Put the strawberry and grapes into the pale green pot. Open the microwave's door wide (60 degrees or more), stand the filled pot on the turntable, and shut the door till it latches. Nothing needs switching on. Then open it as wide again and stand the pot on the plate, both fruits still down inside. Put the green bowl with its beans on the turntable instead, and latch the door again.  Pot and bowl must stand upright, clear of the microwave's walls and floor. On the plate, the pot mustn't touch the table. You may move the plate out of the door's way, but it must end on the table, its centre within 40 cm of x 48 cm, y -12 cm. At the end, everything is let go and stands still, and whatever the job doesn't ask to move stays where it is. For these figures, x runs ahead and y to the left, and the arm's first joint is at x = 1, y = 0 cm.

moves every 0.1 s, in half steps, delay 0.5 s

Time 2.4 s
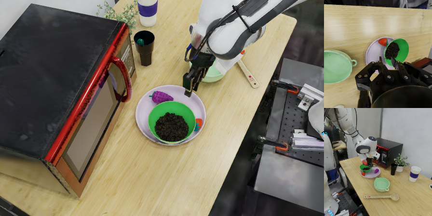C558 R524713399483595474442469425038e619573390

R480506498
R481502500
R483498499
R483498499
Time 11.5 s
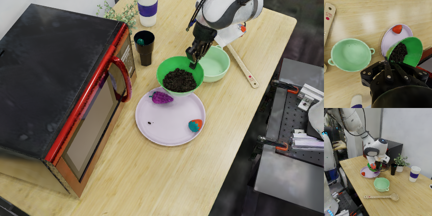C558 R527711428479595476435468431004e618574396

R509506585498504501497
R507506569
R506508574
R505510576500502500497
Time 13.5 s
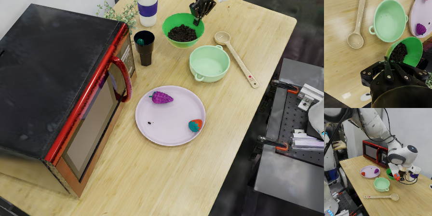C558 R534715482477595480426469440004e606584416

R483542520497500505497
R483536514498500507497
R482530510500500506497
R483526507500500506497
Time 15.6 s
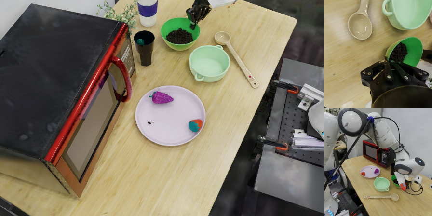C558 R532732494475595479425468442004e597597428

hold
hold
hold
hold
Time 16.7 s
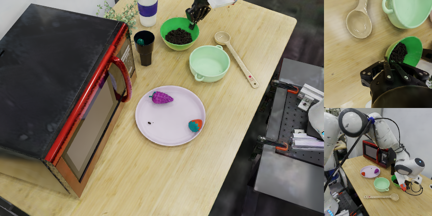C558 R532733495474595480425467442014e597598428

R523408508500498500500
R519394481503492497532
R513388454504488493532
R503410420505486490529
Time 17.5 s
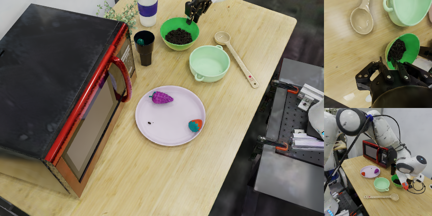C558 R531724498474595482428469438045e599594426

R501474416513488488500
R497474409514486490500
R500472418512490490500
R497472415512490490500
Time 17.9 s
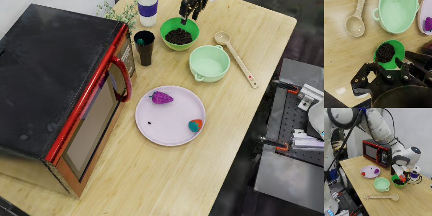C558 R526719486479596483432473432066e601589419

R496474413514488490500
R492474406514486490500
R496476420512490492500
R496476418512490492500
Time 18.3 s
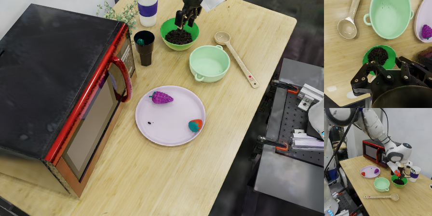C558 R522718475484598487437480425066e600587413

R496478418512488492500
R494478412514486491500
R498478425512490492500
R495478422512490492500
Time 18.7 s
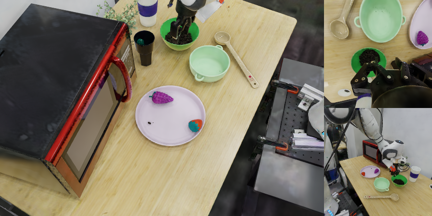C558 R516717462490599492444488418066e600585408

R495478422514488491500
R491480417514486491500
R497480428513490494500
R494482426513490494500
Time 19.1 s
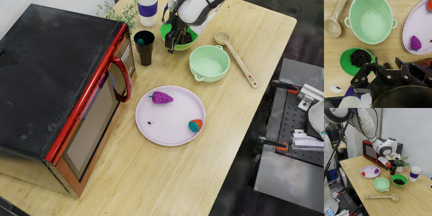C558 R512717450494600497450494414066e599584403

R492482427514488491500
R489484422516486491500
R493484435514490491500
R490488434514490490500
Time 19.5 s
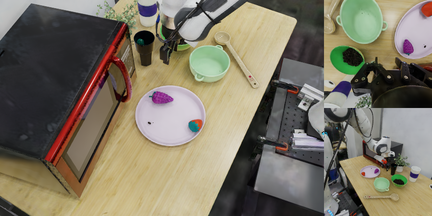C558 R507717438497600502457501410066e598584399

R487490437514490490500
R483494438515488487500
R484496448515490489500
R487502458514494490500
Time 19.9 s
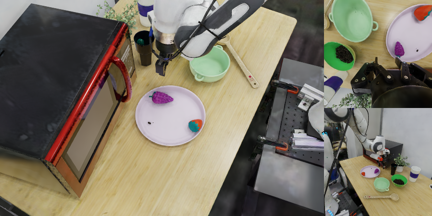C558 R503717426498600508465507406066e597584394

R491506471512496490500
R494508481512498490500
R496506489512498492500
R498502492510498493500
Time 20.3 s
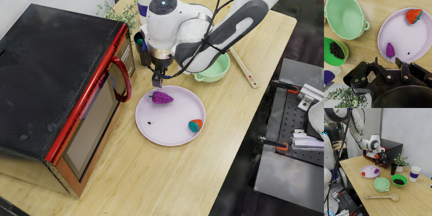C558 R499717415500599513473512404066e595585391

R501498496510500493500
R502498501508502493500
R506500505509502495500
R506502506509502495500
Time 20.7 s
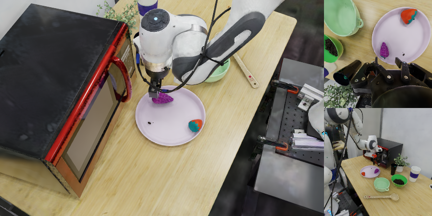C558 R497720410502599515477515404066e592587388

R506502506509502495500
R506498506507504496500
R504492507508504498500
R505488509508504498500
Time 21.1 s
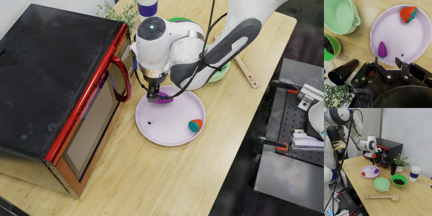C558 R495722407503599517480517404066e590589387

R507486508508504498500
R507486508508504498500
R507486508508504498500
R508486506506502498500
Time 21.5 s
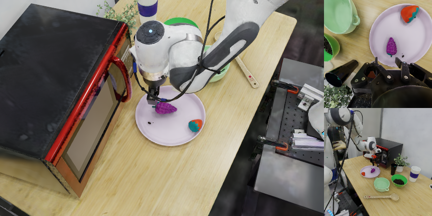C558 R495725407504598517480518404066e589590387

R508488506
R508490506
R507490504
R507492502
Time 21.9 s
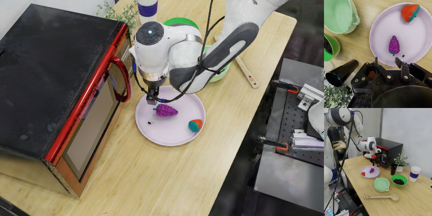C558 R495724408504598518479519404066e588590387

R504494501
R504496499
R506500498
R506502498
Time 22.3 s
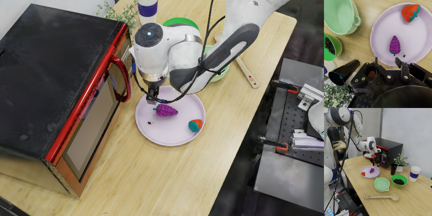C558 R496724408505598520479521405066e589590387

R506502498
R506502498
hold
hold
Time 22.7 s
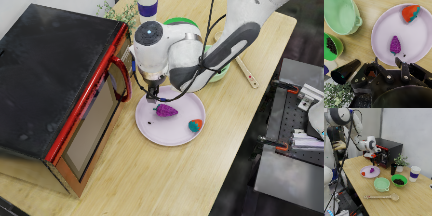C558 R496722409504598520479521405066e589589387

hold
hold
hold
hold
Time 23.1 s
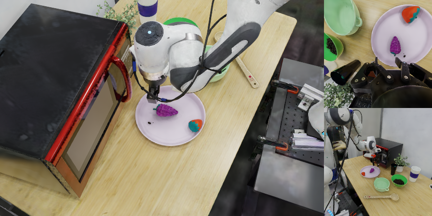C558 R496723408505598520479521405066e589589387

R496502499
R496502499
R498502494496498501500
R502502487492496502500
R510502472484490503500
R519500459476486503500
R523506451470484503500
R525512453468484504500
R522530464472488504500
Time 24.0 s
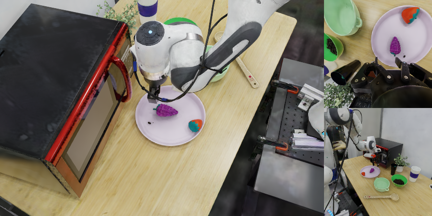C558 R496723408504598520479521404066e590588387

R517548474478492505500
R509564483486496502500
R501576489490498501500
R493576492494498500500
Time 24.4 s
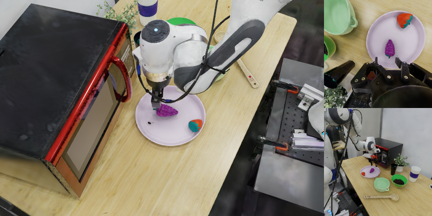C558 R499724401502600509487509401066e591587388

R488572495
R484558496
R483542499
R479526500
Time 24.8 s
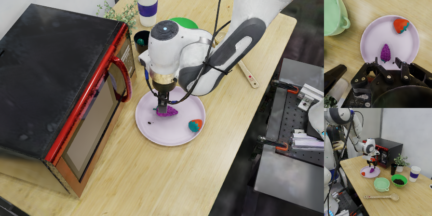C558 R502730398501600502490502401066e591588390

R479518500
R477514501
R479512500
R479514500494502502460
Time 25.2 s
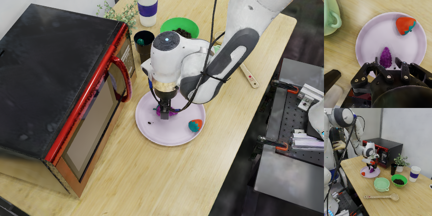C558 R504738398501600502491502400066e587591390

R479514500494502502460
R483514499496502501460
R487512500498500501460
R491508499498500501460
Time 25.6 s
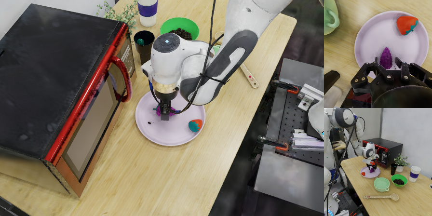C558 R503739398501600502491502400066e586592390

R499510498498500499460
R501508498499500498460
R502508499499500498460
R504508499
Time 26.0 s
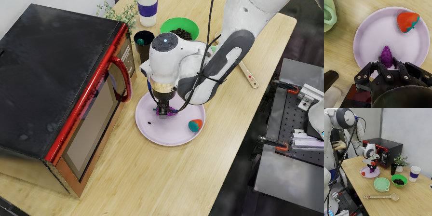C558 R501739398500600501490501400043e585593391

R504508499
R504508499
R504508499
R504500499
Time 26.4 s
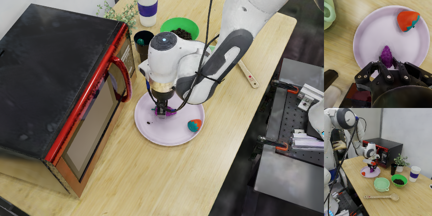C558 R500739398500600500491500400041e585593391

R504490499
R504464499
R506440500
R509416501
R513398500
R519404500
R523418499
R525444499
R527466498
R529478498
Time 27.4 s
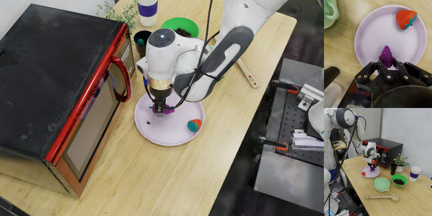C558 R498733398499600500491500400041e587591391

R529482498
R529482498
R524482497
R518484499
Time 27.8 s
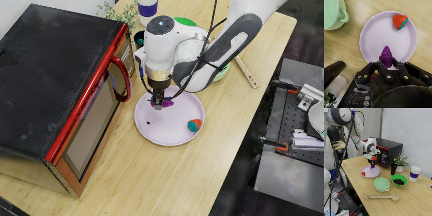C558 R497725398499600500491500400041e591588391

R512488498
R506494500
hold
R498504501
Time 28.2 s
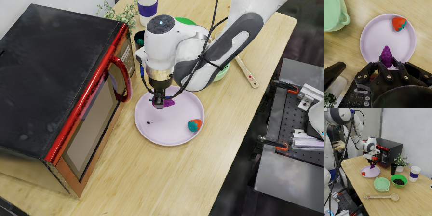C558 R500724398500600500491500400041e592587391

R496506499
R494504500
R494504500
R494504500
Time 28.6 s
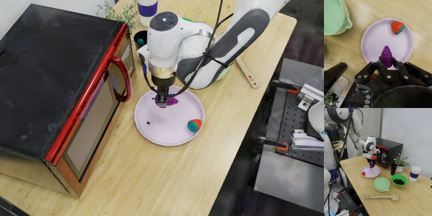C558 R502722398501600500491500400041e595585391

R494504500
R494504500
R494504500
R494504500
R494504502
R494504502
R494504502
R494502502
R494500502
R496500501
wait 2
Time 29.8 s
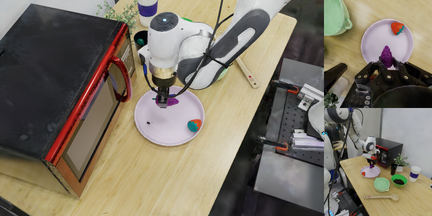C558 R502723398501600500491500400041e594585391

hold
hold
R510498512
R519496521
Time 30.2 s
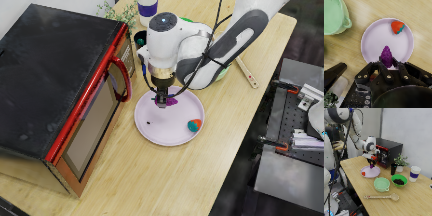C558 R501723398501600500491500400041e594585391

R538492543
R556488560
R565484562
R575478567
R579474566
R583472566
R570474550
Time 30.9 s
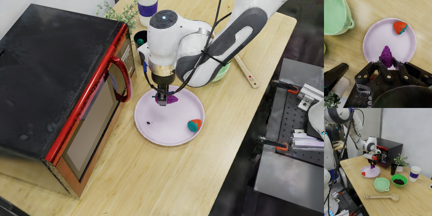C558 R503724403501600499490500400041e595585392

R572478549
R573480553
R579482559
R568484550
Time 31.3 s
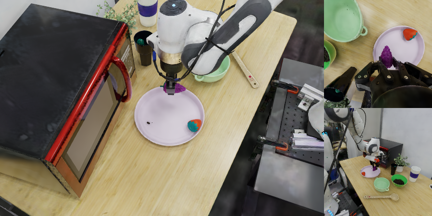C558 R511723414502600499490500400041e599583395

R568484552
R570486552
R575486559
R565486547
